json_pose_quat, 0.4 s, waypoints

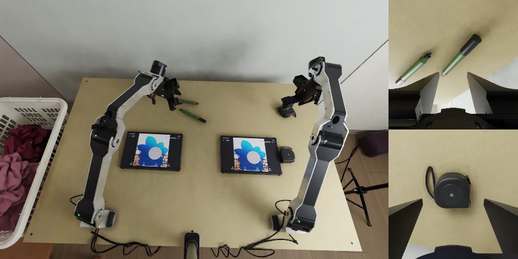R 486 -441 71, 7 3 -100, -32 95 0, 83. L 527 77 48, 25 -56 -79, 96 28 11, 47. Camera -4 8 792, 44 0 -90, 3 -100 2
{"right": {"position": [0.486, -0.441, 0.071], "rotation": [0.039, -0.164, 0.986, 0.008], "gripper": 0.083}, "left": {"position": [0.527, 0.077, 0.048], "rotation": [0.288, 0.582, 0.745, -0.154], "gripper": 0.047}}

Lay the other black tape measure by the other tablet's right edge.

{"right": {"position": [0.489, -0.440, 0.025], "rotation": [0.040, -0.164, 0.986, 0.008], "gripper": 0.079}, "left": {"gripper": 0.046}}
